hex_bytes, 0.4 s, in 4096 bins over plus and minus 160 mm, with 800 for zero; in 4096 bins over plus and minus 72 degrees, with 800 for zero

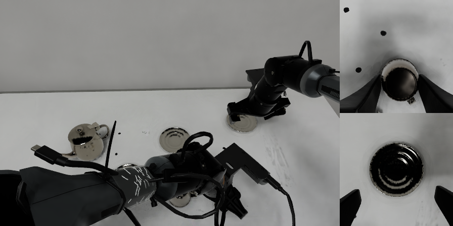R 222 481 427, -4 96 29, 99 0 16, 99. L 109 516 225, 30 93 23, 60 0 -80, 52. Camera 538, -2 73 68, 100 2 0

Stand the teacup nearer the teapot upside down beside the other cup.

7FB7FF8038047FF7F80018008008008008008009DB
